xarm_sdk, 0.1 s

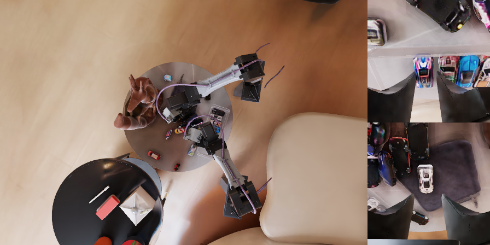R 326 -119 72, 19 20 -96, 76 -65 2, 47. L 176 45 20, 23 -9 -97, -17 -98 5, 33. Camera 300 26 1290, 2 -4 -100, -99 -16 -1
right.set_servo_cartesian([326.4, -119.0, 71.7, 179.1, -15.8, 49.9])
right.set_gripper_position(456)
left.set_servo_cartesian([176.1, 45.3, 20.3, 177.1, -13.8, -9.2])
left.set_gripper_position(327)

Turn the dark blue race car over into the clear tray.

right.set_servo_cartesian([328.6, -117.3, 74.6, 179.0, -16.2, 49.8])
right.set_gripper_position(453)
left.set_servo_cartesian([175.6, 43.1, 22.5, 176.7, -13.4, -8.9])
left.set_gripper_position(324)
